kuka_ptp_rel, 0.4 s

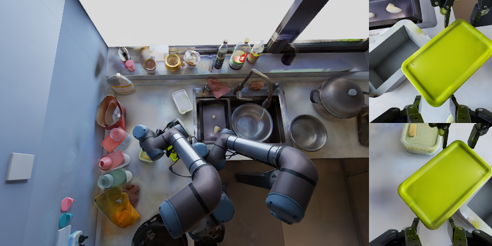R joints 133 -62 112 -153 -84 159, 340 319 117, 10 23 -97, 91 -42 -1, 48. L joints 108 -67 111 -124 -101 -46, 450 441 118, -10 -23 -97, -91 42 0, 48. Camera 238 345 1339, 24 -7 -97, -28 -96 0

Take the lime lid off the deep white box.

R: PTP_REL {A1 5.30, A2 5.91, A3 0.70, A4 -4.75, A5 -2.94, A6 11.15}
R: GRIP(47.6)
L: PTP_REL {A1 0.22, A2 3.52, A3 6.92, A4 -10.40, A5 1.85, A6 6.29}
